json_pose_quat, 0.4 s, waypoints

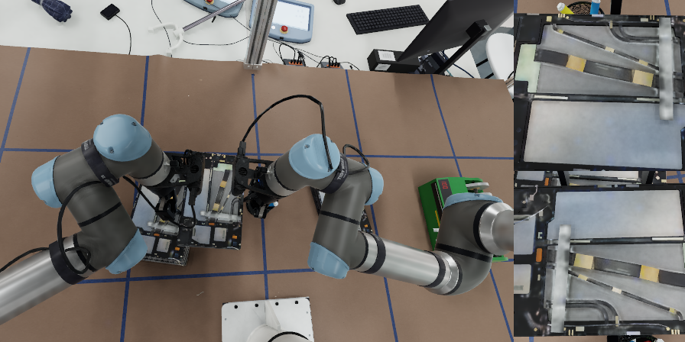R 367 73 224, 3 24 -97, 99 -11 0, 0. L 384 245 212, -3 -24 -97, -99 11 1, 88. Camera 149 195 980, 36 -18 -92, -7 -98 17
{"right": {"position": [0.367, 0.073, 0.224], "rotation": [0.082, -0.740, -0.661, -0.092], "gripper": 0.000}, "left": {"position": [0.384, 0.245, 0.212], "rotation": [0.095, 0.664, -0.737, 0.080], "gripper": 0.088}}

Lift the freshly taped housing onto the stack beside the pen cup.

{"right": {"position": [0.361, 0.114, 0.220], "rotation": [0.087, -0.746, -0.653, -0.098]}, "left": {"position": [0.382, 0.275, 0.209], "rotation": [0.103, 0.654, -0.746, 0.077]}}
